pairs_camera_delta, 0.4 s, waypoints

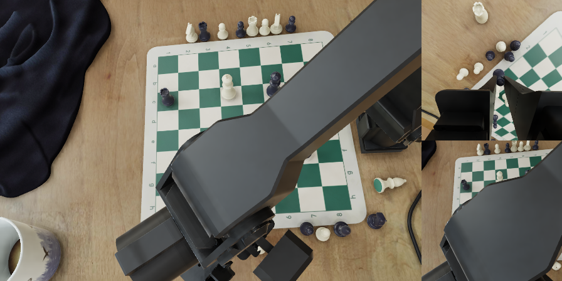R 36 114 476, 10 34 93, -73 -61 31, 9. Camera 563, -10 -34 -93

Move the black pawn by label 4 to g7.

position x=-1 y=-5 z=-13 rotation rx=-0.1 ry=-0.2 rz=+0.0 grip=-9
